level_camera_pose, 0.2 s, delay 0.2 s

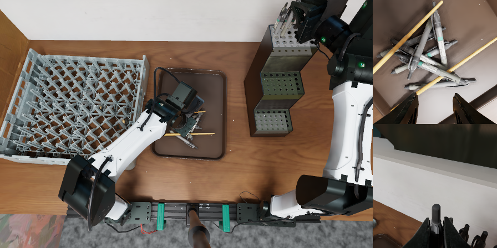R 267 437 464, -44 19 88, 89 1 45, 10. L -12 764 278, 21 95 24, 77 -1 -64, 30. Camera 906, -1 94 34, 100 1 0
R567609366456519588589501545010 L497691320521595524577499436030

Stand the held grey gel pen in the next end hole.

R567611368455515588589501545000 L502700323505598518583506445030
